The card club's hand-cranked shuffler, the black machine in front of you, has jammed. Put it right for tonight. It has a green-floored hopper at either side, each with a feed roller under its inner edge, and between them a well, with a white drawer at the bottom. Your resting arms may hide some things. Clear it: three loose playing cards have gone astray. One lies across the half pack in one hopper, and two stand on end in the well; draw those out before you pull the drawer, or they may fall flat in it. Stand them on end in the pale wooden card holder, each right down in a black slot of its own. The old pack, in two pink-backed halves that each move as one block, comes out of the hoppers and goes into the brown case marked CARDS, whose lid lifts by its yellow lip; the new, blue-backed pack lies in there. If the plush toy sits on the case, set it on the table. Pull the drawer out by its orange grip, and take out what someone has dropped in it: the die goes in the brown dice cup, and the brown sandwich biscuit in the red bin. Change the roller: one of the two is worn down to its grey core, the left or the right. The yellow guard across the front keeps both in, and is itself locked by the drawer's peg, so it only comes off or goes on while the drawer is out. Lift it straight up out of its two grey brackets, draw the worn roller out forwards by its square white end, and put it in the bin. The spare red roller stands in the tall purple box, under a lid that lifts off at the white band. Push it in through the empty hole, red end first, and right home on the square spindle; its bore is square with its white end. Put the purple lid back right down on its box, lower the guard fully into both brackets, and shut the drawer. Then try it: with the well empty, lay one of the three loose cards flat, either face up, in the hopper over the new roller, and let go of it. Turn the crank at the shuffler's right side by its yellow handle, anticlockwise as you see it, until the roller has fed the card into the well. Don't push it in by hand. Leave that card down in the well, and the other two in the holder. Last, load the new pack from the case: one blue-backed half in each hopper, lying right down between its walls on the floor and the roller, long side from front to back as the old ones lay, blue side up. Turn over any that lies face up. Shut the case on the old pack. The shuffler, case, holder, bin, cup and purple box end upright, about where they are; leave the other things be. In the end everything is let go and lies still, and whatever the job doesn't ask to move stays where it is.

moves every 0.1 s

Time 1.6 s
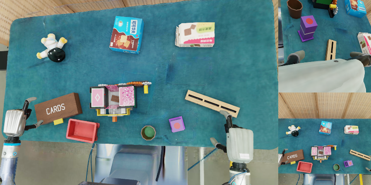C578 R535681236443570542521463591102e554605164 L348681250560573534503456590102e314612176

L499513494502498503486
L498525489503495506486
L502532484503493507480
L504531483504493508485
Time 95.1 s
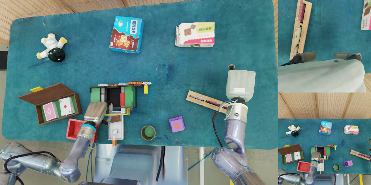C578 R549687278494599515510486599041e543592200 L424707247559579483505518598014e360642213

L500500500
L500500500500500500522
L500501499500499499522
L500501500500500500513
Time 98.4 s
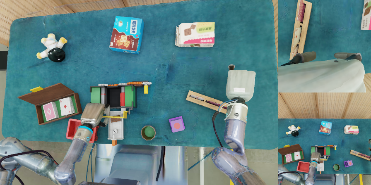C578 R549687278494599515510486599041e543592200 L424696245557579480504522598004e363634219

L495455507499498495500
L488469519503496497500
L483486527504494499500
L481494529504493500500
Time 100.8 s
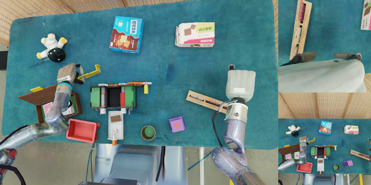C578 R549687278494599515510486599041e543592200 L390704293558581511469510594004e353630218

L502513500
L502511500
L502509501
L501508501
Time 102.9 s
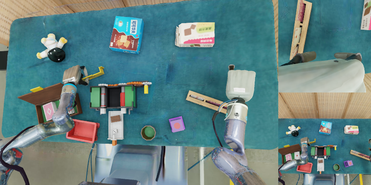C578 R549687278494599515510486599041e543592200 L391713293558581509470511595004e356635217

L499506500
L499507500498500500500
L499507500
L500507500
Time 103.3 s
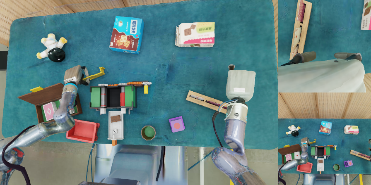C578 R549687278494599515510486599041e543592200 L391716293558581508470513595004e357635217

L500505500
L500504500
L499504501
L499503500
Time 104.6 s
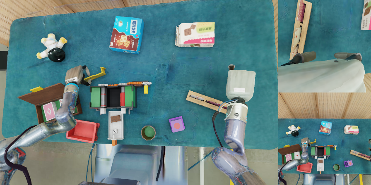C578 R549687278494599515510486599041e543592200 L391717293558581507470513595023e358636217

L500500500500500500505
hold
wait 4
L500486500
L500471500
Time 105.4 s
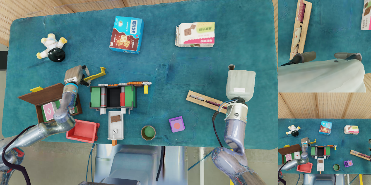C578 R549687278494599515510486599041e543592200 L392716293558581507470513595024e358635217

L499465503504505506500
L499466503507509511500
L501473503507512513505
L500478504507512513505
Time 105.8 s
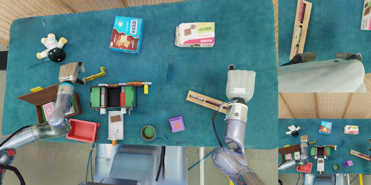C578 R549687278494599515510486599041e543592200 L391701294546588507483502598025e354629220

L501481503508512513500
L501481503508512514500
L502482503508512514500
L502482503508513513500
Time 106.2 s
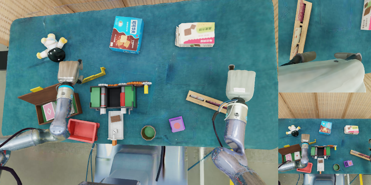C578 R549687278494599515510486599041e543592200 L392694295529595510502489599025e353626221

L503484500508513513505
L504484499508513512505
L506486497507514512500
L505487496507514512500
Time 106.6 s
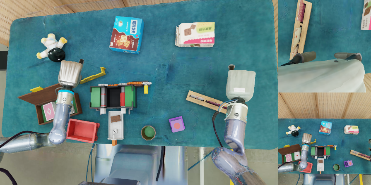C578 R549687278494599515510486599041e543592200 L394688294515598516524481595027e351623221

L507489494507514512500
L508490494507514511500
L510491492507515510505
L511493490507515511505
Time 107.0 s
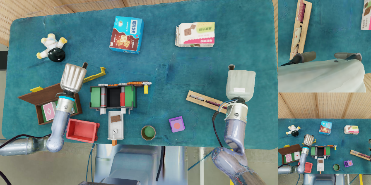C578 R549687278494599515510486599041e543592200 L398684291503597525547477585028e349621221

L513495488506516511505
L514496487506516510500
L513498485506516509500
L513501482505517509500
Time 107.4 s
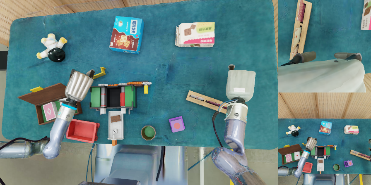C578 R549687278494599515510486599041e543592200 L403683286496595532566478572030e348619221

L511503480504517509500
L511504478504517509500
L510507475503517508505
L509509473503518508505
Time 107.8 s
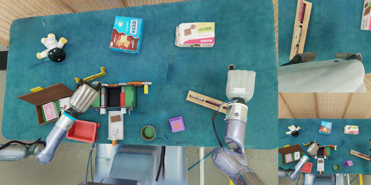C578 R549687278494599515510486599041e543592200 L408686276493591540586485549031e345616220

L507512470502518508505
L507514468501518508500
L503509481501511504500
L502509482501510504500
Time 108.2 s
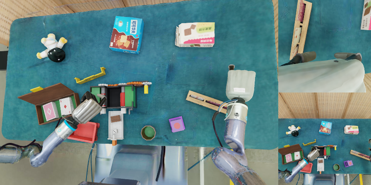C578 R549687278494599515510486599041e543592200 L410690266494590542595492531032e343615220

L504513475501514506500
L504512478500511505500
L502511481500510504505
L503512479500511504505
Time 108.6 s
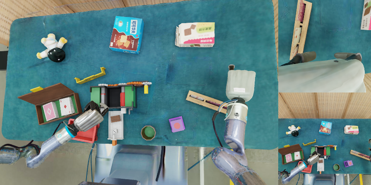C578 R549687278494599515510486599041e543592200 L411695256494590544599499514034e343615220

L503513480500511504500
L504508487500507502500
L502509492500504502500
L502511494
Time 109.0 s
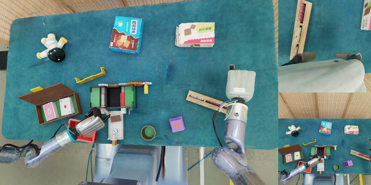C578 R549687278494599515510486599041e543592200 L412699251495589544600503505034e344616220

L501511495500502500500
L501509495
L501507497
L502506497500501500500
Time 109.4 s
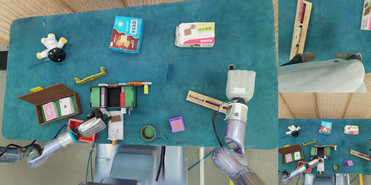C578 R549687278494599515510486599041e543592200 L412703250496589545600503503034e345620219

L501506497
L501507496500501501500
L501505497
L500503498
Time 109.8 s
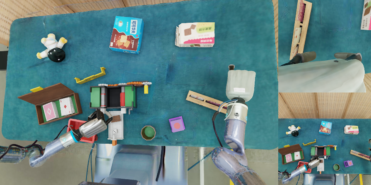C578 R549687278494599515510486599041e543592200 L412705249495589545600504502034e345621219

hold
hold
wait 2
L501507501500501501500
L501514503500502502500
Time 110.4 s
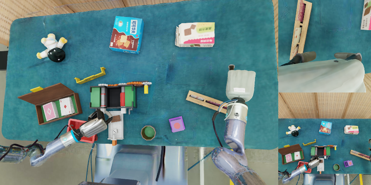C578 R549687278494599515510486599042e543592200 L412706249495589545600505502034e345622219

L501515502
L502513500
L501507499500500500470
L500502499500500500470
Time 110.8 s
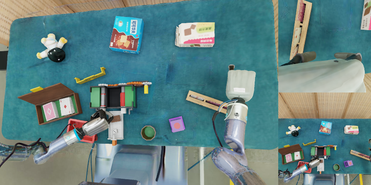C578 R549687278494599515510486599042e543592200 L412711250494589545600506501019e347625218

L500500500500500500491
L500500500500500500492
L500500500500500500492
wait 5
L500500489
L501500479
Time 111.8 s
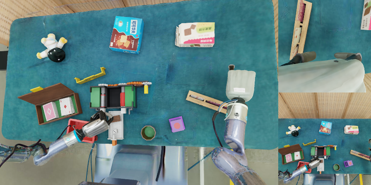C578 R549687278494599515510486599042e543592200 L412711248494589546600507501019e347626218

L501500472
L501500472
L501500471
L501499470
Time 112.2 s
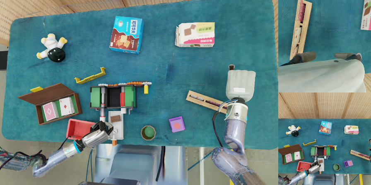C578 R549687278494599515510486599042e543592200 L412712236493589546600507501019e344630214

L503494472498499496490
L505489475496497494490
L507479481494495490490
L509472486492493486490
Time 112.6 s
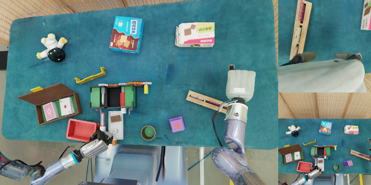C578 R549687278494599515510486599042e543592200 L414706226501592539600496506019e341632210

L507469490493492485490
L506470490492492485490e486500488
L502472492492492486490e485498488
L498472495492491486490
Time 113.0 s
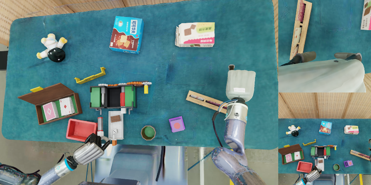C578 R549687278494599515510486599042e543592200 L416694222517594528595477519019e336631206

L492474498491489488490
L487476499491488489490
L478483499490487493490
L472488499489487496490
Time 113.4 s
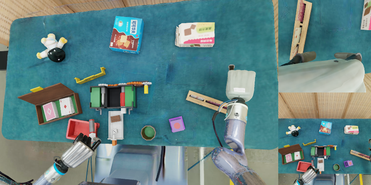C578 R549687278494599515510486599042e543592200 L410686221526595518587469539019e330629201

L467497499488487500490
L464503498489488504490
L475504498493492503490
L478505499493493503490
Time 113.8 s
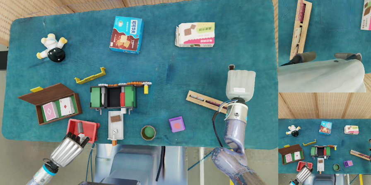C578 R549687278494599515510486599042e543592200 L398687220521597509581478555019e325623198

L476507498492493504490
L476507498493493504490
L483505499495495503490
L490507500497497502490
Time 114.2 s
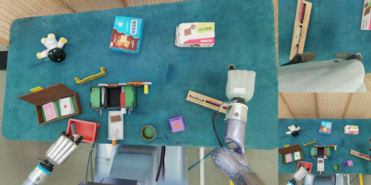C578 R549687278494599515510486599042e543592200 L390689219516599502577487562019e323619197

L494509500
L496510500499499501490
L497508500
L497506499499499501490
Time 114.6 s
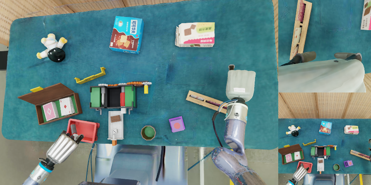C578 R549687278494599515510486599042e543592200 L388693219514599500576489564019e323620197

L497506500
L498506500499499500490
L497506500
L498504500499499500490
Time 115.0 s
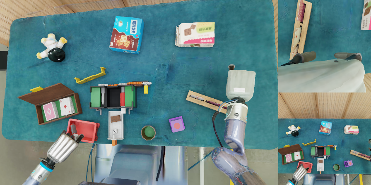C578 R549687278494599515510486599042e543592200 L387695219514599499576490565019e323621197

L499502500
hold
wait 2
L501510501
L501518501
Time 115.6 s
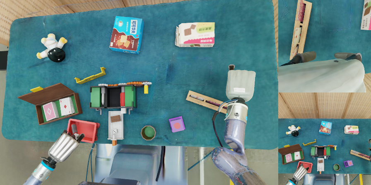C578 R549687278494599515510486599042e543592200 L387698219514599499575490565019e324622197

L500514500
L500511500
L500512501
L499513500
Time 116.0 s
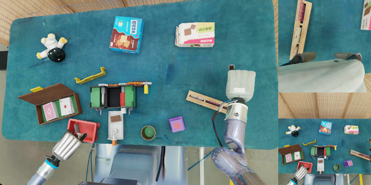C578 R549687278494599515510486599042e543592200 L387703219514599499575490565019e325626196

L500508500
L500506500
L500506501
L499507500
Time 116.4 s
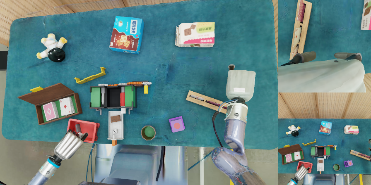C578 R549687278494599515510486599042e543592200 L387706219514599499575490565019e326628195

L500507500
L500507500
L500506501
L499503501500500501519
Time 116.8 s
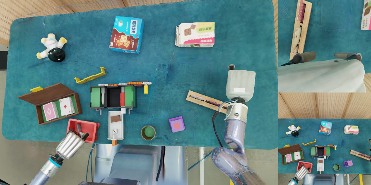C578 R549687278494599515510486599042e543592200 L387708219514599499575490565019e326629195

L500501500501500501519
L500500500500500500511
L500500500500500499505
hold
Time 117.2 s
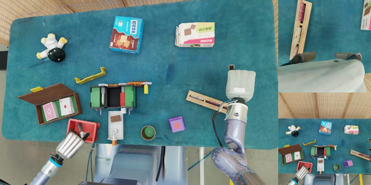C578 R549687278494599515510486599042e543592200 L387709219514599499575490565029e326630195

hold
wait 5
L504500503
L508500506
L512500508
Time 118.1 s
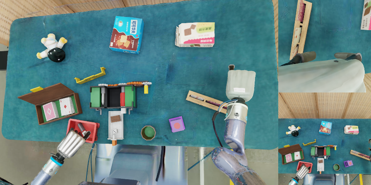C578 R549687278494599515510486599042e543592200 L388709221513599500575490565029e327630196

L513500507
L509483504
L504466501
L510466503498503500500
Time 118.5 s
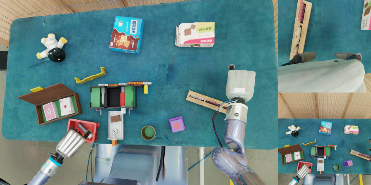C578 R549687278494599515510486599042e543592200 L392701222513599499576491564029e327626199

L519473503497508500500
L528492503495512499500
L531508504495513499500
L527511503496512500500
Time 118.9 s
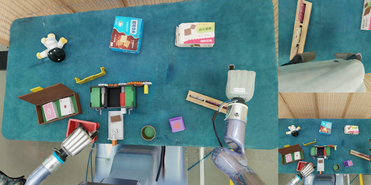C578 R549687278494599515510486599042e543592200 L402698224514599491584493554029e331619208

L528511503496512500505
L531513503495513500505
L528511503496512500500
L526511503496512500500
